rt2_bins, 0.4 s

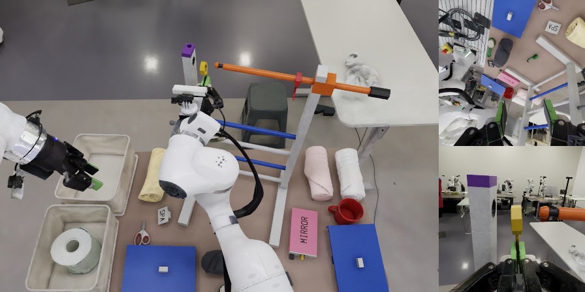R 665 21 548, 98 -21 0, -21 -97 12, 5. L 397 296 492, -1 -50 -87, 87 42 -25, 55. Camera 3 -10 1233, 55 0 -84, -1 -100 0

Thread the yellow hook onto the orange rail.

0 136 128 133 145 123 121 254 128 128 128 128 128 128 95
